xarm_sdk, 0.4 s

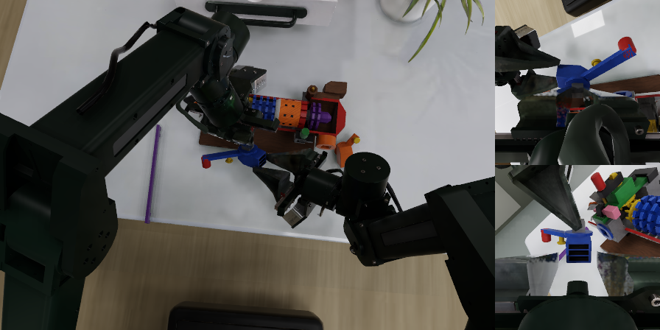R 362 -8 159, 37 87 -33, 68 -50 -54, 43. L 395 30 177, -24 -35 -90, 32 85 -42, 16. Camera 207 12 773, 24 2 -97, 7 -100 0
right.set_servo_cartesian([362.2, -7.7, 159.2, -121.1, -50.9, 1.7])
right.set_gripper_position(429)
left.set_servo_cartesian([395.1, 29.8, 176.7, -155.2, -5.3, 157.2])
left.set_gripper_position(159)

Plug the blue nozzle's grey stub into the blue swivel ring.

right.set_servo_cartesian([375.3, 16.1, 150.8, -121.4, -51.4, 1.7])
right.set_gripper_position(437)
left.set_servo_cartesian([395.4, 30.0, 176.8, -155.2, -5.2, 157.3])
left.set_gripper_position(0)
